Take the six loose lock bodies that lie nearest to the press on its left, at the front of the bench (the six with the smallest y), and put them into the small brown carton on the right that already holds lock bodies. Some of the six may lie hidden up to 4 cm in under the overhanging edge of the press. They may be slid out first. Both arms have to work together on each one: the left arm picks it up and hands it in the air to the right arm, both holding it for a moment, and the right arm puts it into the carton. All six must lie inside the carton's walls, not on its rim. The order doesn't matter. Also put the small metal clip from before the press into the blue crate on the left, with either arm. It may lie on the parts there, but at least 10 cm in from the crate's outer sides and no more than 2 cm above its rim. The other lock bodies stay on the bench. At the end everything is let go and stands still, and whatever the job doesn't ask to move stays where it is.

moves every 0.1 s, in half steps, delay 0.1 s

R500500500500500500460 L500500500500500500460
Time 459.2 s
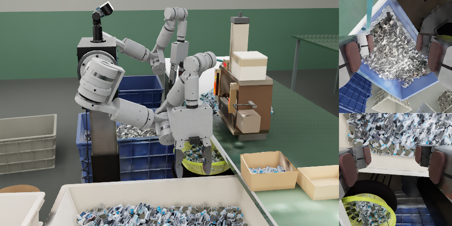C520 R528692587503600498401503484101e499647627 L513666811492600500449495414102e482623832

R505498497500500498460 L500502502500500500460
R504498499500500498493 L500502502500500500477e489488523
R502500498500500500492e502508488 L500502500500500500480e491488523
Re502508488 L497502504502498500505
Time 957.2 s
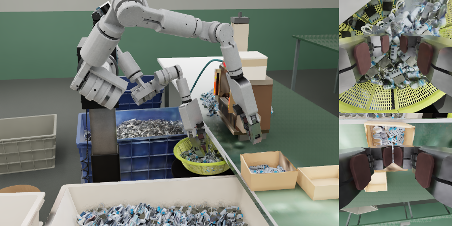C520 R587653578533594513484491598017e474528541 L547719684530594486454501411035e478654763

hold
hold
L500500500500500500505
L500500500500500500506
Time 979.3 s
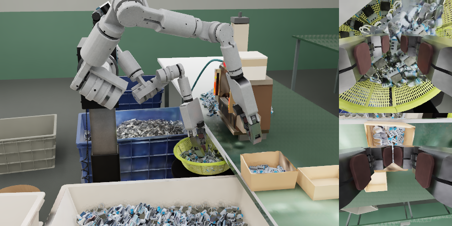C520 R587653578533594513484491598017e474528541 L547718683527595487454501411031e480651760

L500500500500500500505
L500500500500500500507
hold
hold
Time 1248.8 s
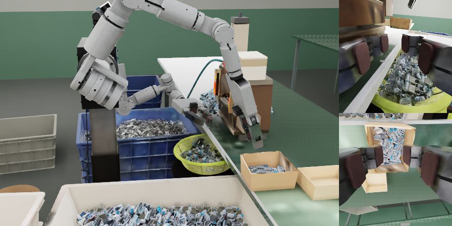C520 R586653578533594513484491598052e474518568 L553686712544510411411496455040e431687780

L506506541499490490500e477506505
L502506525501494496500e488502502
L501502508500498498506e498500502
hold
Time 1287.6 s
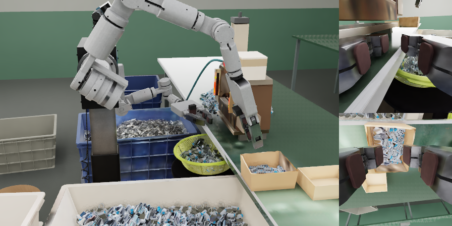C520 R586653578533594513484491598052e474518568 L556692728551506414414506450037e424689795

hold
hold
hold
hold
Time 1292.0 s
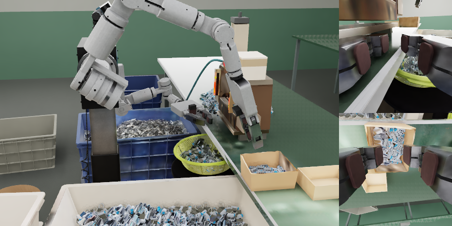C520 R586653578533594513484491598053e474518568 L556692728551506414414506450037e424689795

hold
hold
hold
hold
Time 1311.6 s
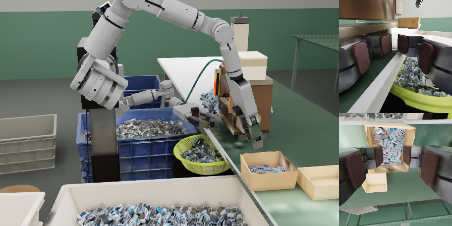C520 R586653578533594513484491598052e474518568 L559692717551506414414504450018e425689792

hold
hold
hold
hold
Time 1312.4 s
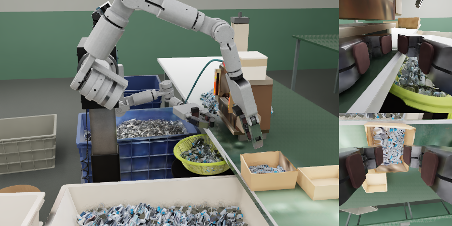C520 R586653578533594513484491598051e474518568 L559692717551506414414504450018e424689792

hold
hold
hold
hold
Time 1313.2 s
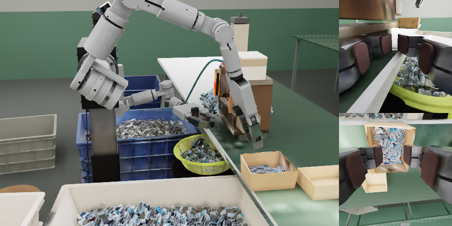C520 R586653578533594513484491598053e474518568 L559692717551506414414504450018e424689792

hold
hold
hold
hold
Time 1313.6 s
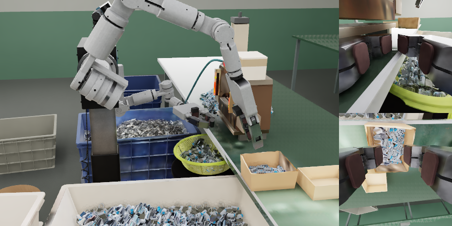C520 R586653578533594513484491598052e474518568 L559692717551506414414504450018e424689792

hold
hold
hold
hold
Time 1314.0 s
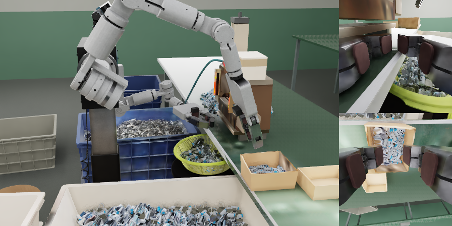C520 R586653578533594513484491598051e474518568 L559692717551506414414504450018e424689792

hold
hold
hold
hold
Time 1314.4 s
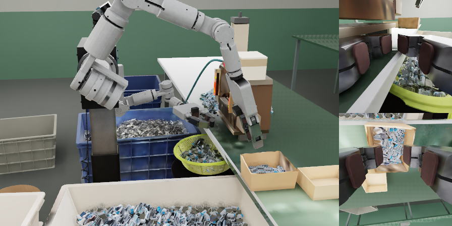C520 R586653578533594513484491598053e474518568 L559692717551506414414504450018e424689792

hold
hold
hold
hold
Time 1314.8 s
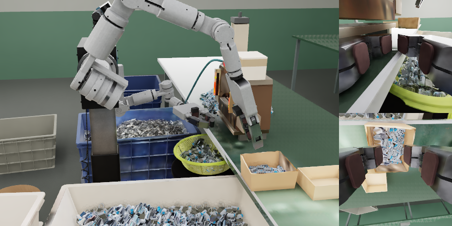C520 R586653578533594513484491598052e474518568 L559692717551506414414504450018e424689792

hold
hold
hold
hold
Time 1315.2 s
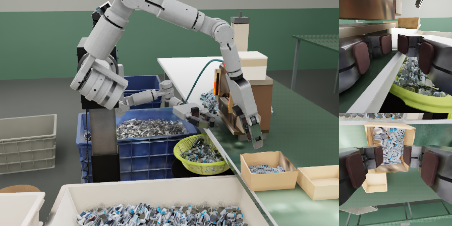C520 R586653578533594513484491598051e474518568 L559692717551506414414504450018e424689792

hold
hold
hold
hold
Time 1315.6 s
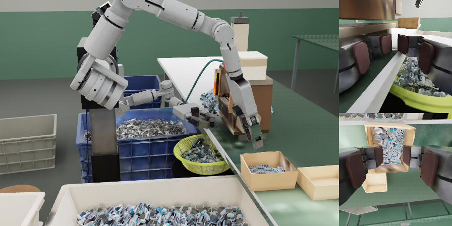C520 R586653578533594513484491598052e474518568 L559692717551506414414504450018e424689792

hold
hold
hold
hold
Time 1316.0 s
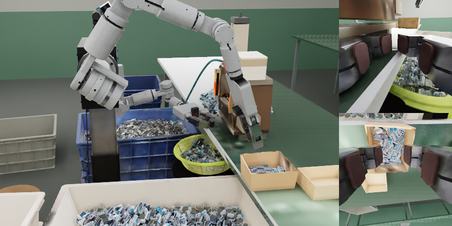C520 R586653578533594513484491598053e474518568 L559692717551506414414504450018e424689792

hold
hold
hold
hold
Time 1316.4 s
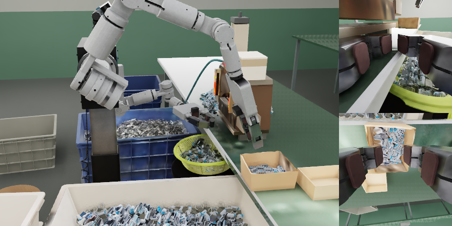C520 R586653578533594513484491598052e474518568 L559692717551506414414504450018e424689792

hold
hold
L500496500
L500494500
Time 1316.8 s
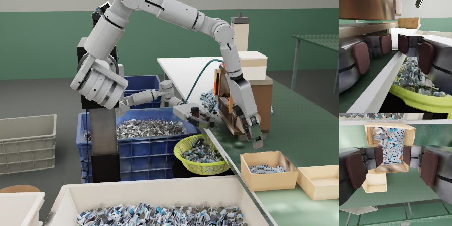C520 R586653578533594513484491598052e474518568 L559692717551506414414503450018e424689792

L500490500
L500488500
L500480500
L502474500
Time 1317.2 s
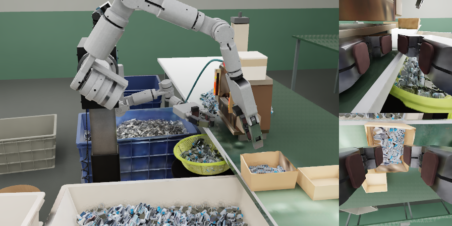C520 R586653578533594513484491598053e474518568 L559690717551506414414503449018e424689792

L500472500
L500480500
L500492500
hold
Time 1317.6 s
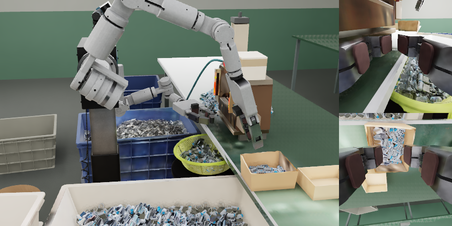C520 R586653578533594513484491598052e474518568 L558686717551506414414502449018e424689792

hold
hold
hold
hold
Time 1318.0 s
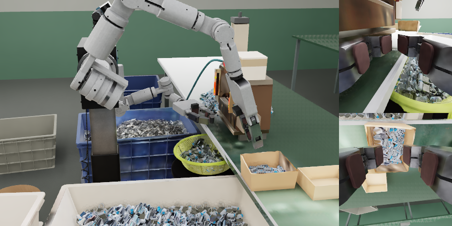C520 R586653578533594513484491598051e474518568 L558686717551506414414502449018e424689792

hold
hold
hold
hold
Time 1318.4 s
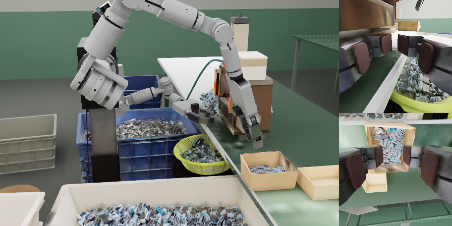C520 R586653578533594513484491598052e474518568 L558686717551506414414502449018e424689792

hold
hold
hold
hold
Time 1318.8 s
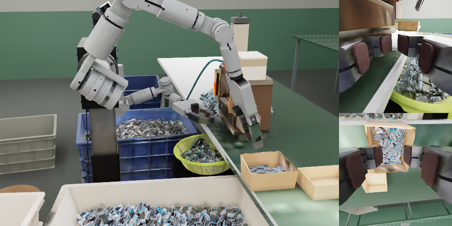C520 R586653578533594513484491598053e474518568 L558686717551506414414502449018e424689792

hold
hold
hold
hold
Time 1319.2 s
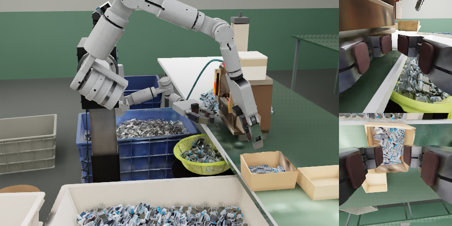C520 R586653578533594513484491598052e474518568 L558686717551506414414502449018e424689792

hold
hold
hold
hold
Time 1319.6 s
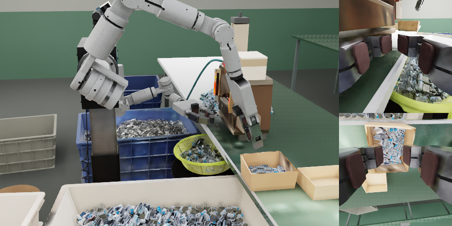C520 R586653578533594513484491598052e474518568 L558686717551506414414502449018e424689792

hold
hold
hold
hold
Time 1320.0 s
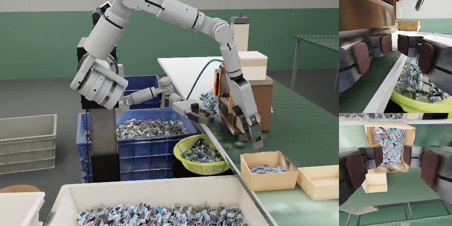C520 R586653578533594513484491598053e474518568 L558686717551506414414502449018e424689792

hold
hold
hold
hold
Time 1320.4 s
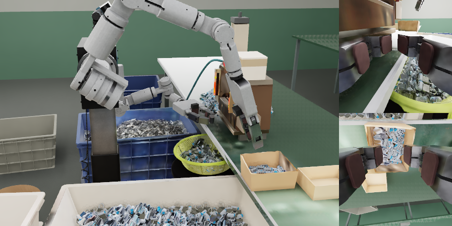C520 R586653578533594513484491598052e474518568 L558686717551506414414502449018e424689792

hold
hold
hold
hold
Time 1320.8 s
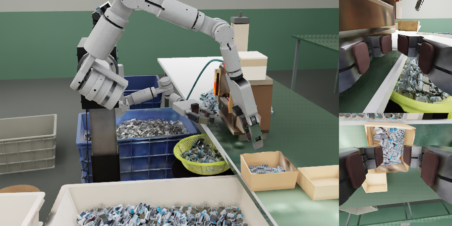C520 R586653578533594513484491598051e474518568 L558686717551506414414502449018e424689792

hold
hold
hold
hold
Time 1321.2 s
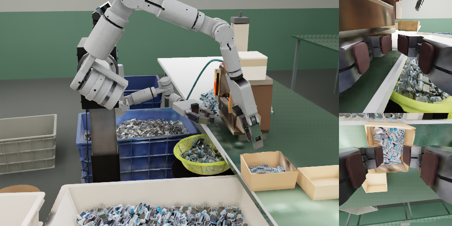C520 R586653578533594513484491598052e474518568 L558686717551506414414502449018e424689792

hold
hold
hold
hold
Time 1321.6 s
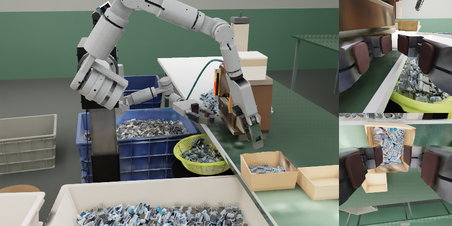C520 R586653578533594513484491598053e474518568 L558686717551506414414502449018e424689792

hold
hold
hold
hold
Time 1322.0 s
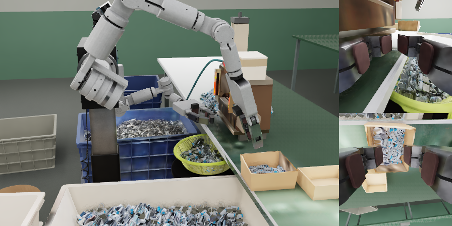C520 R586653578533594513484491598052e474518568 L558686717551506414414502449018e424689792

hold
L495498509500502498500e501500504
L478496537505504495500e502498512
L459492571510506489500e501496520
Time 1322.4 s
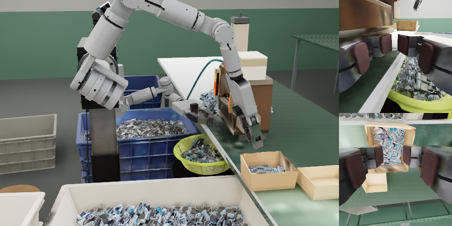C520 R586653578533594513484491598051e474518568 L556686718549506413413503451018e424689793

L442486593510508485500e502494527
L428480605513510482500e501492533
L424476604513510480500e503492533
L426476592513510480500e504492527
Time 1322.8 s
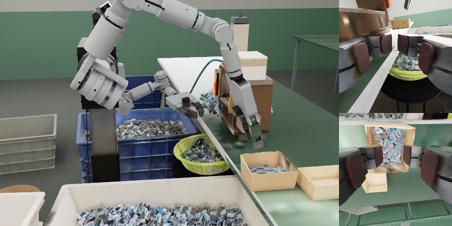C520 R586653578533594513484491598053e474518568 L542683737543508410411518458018e424688798

L436478576511508481500e503494523
L459488543506504489500e498496512
L485496518e497500504
L499500504
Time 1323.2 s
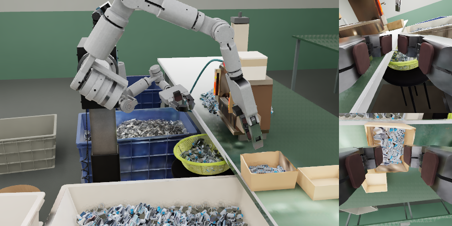C520 R586653578533594513484491598052e474518568 L531679750540509409412530464018e425687803

hold
hold
hold
hold
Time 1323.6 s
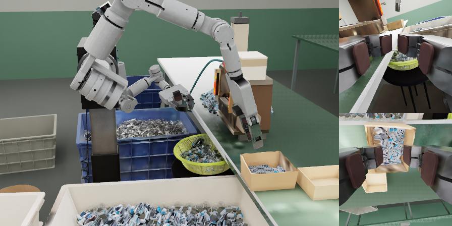C520 R586653578533594513484491598051e474518568 L531679751540509409412530464018e425687803

hold
hold
hold
hold
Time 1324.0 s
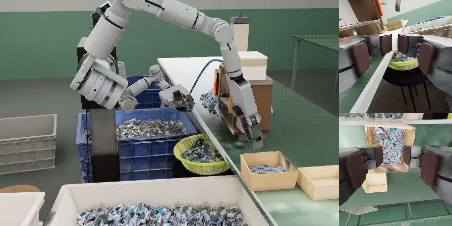C520 R586653578533594513484491598052e474518568 L531679751540509409412530464018e425687803

hold
L494552544504492511500e482500516
L465676655517476533500e436498551
L400786772530462557500e392486587
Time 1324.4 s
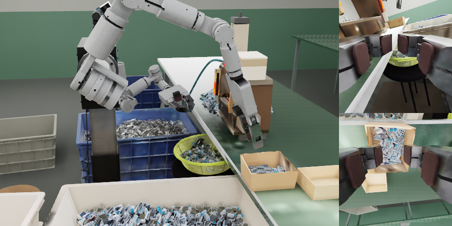C520 R586653578533594513484491598053e474518568 L530688759544515411412527461018e422686806

L416688688521474539500e427488560
L372664700521474539500e422478561
L402618647514482528500e445482545
L374606657516480531500e440474548
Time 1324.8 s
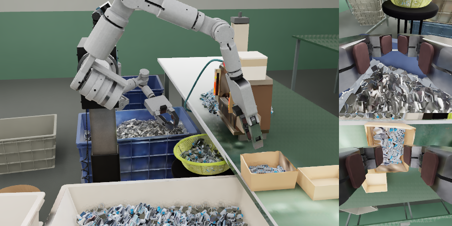C520 R586653578533594513484491598052e474518568 L508732804552544426416507445018e405683819

L372594655516482529500e445474545
L430544581508490515500e472484524
L488506514
hold
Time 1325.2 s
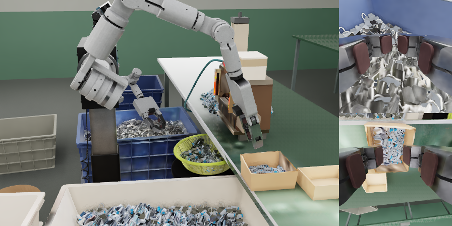C520 R586653578533594513484491598052e474518568 L489746827550557435422499438018e396679827

hold
hold
hold
hold
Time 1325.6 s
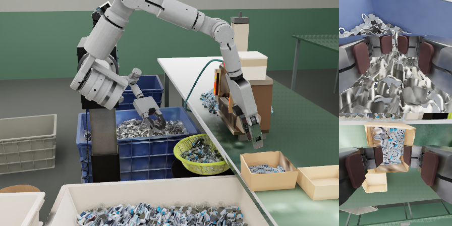C520 R586653578533594513484491598053e474518568 L489746826551557436422499438018e396679826

hold
hold
hold
hold
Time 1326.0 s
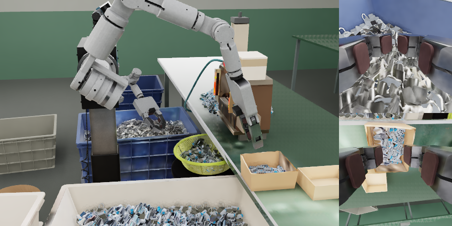C520 R586653578533594513484491598052e474518568 L489746826551557436422499438018e396679826

hold
hold
hold
hold
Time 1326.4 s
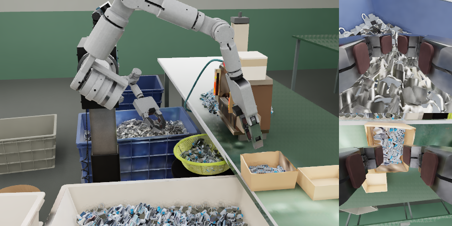C520 R586653578533594513484491598051e474518568 L489746826551557436422499438018e396679826

hold
hold
hold
hold
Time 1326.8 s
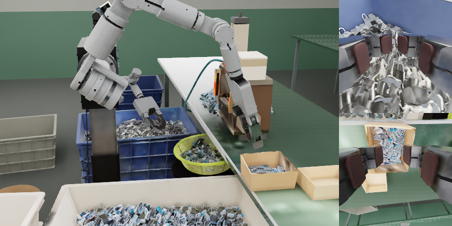C520 R586653578533594513484491598053e474518568 L489746826551557436422499438018e396679826

hold
hold
hold
hold
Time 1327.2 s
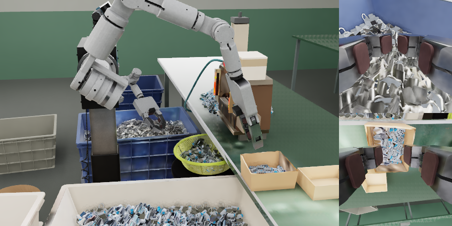C520 R586653578533594513484491598052e474518568 L489746826551557436422499438018e396679826

hold
hold
hold
hold
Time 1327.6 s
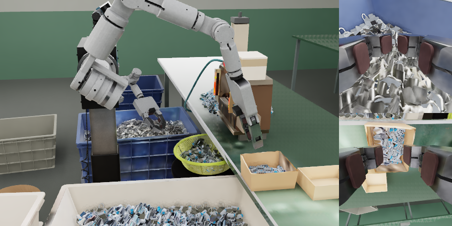C520 R586653578533594513484491598051e474518568 L489746826551557436422499438018e396679826

hold
hold
hold
hold
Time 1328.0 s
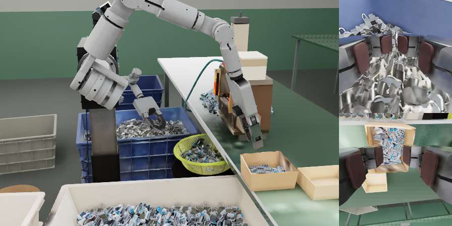C520 R586653578533594513484491598052e474518568 L489746826551557436422499438018e396679826

hold
hold
hold
hold
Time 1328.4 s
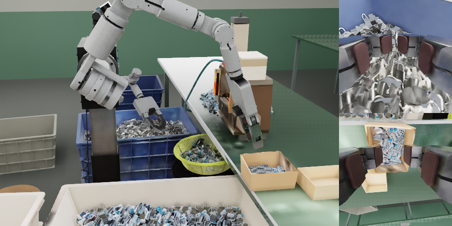C520 R586653578533594513484491598053e474518568 L489746826551557436422499438018e396679826

hold
hold
hold
hold
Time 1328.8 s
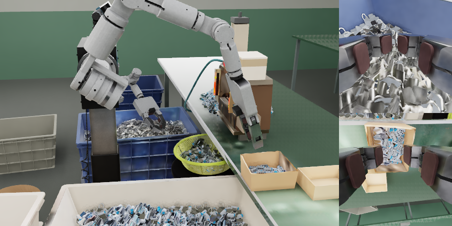C520 R586653578533594513484491598052e474518568 L489746826551557436422499438018e396679826

hold
hold
hold
hold
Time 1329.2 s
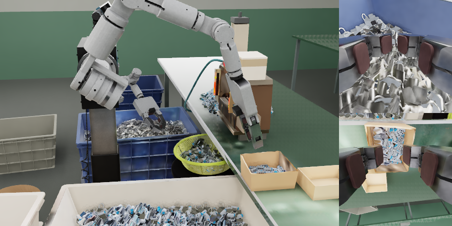C520 R586653578533594513484491598052e474518568 L489746826551557436422499438018e396679826

hold
hold
hold
hold
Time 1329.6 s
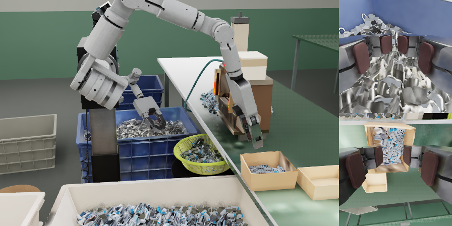C520 R586653578533594513484491598053e474518568 L489746826551557436422499438018e396679826

hold
hold
L500500500500500500520
L500498500500500500520
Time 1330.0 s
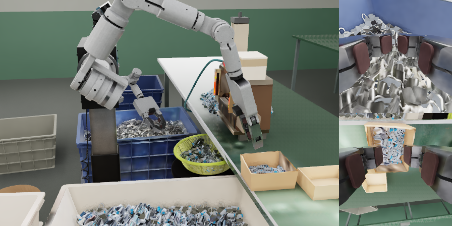C520 R586653578533594513484491598052e474518568 L489746826551557436422499438025e396679826

L500494500500500500515
L500488500500500500512
L500480502500500500509
L499474504500500498512
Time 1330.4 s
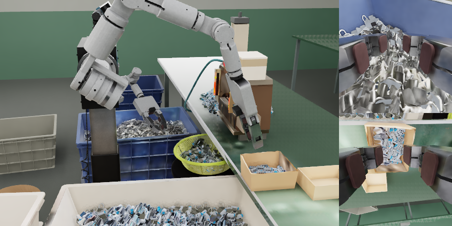C520 R586653578533594513484491598051e474518568 L490745826551557435421499438048e396679826

L497472504
L497472504500500500505
L497472504
L497472504
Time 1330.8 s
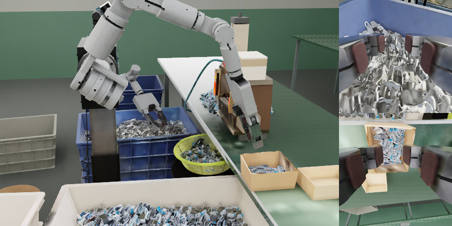C520 R586653578533594513484491598052e474518568 L490739826551556435421500438055e396679827

L497472504
L499484504
L499484504500500500506
L498476502
